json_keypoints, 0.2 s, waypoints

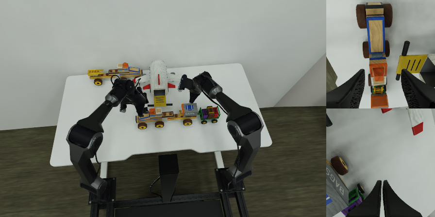R 421 -177 173, 38 -3 -92, 84 -42 36, 2. L 345 76 175, 9 -33 -94, 100 3 8, 50. Camera -145 19 1007, 50 -3 -87, -7 -100 -1
{"right": {"points": [375.2, -174.1, 283.9, 412.0, -172.5, 169.1, 430.4, -181.7, 177.0]}, "left": {"points": [334.9, 115.0, 288.3, 380.0, 76.7, 178.2, 310.4, 74.9, 172.5]}}

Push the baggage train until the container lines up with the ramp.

{"right": {"points": [375.3, -174.4, 283.9, 412.4, -172.7, 169.3, 430.0, -181.5, 176.8]}, "left": {"points": [337.4, 104.4, 265.4, 376.6, 64.7, 153.6, 306.8, 62.8, 151.7]}}
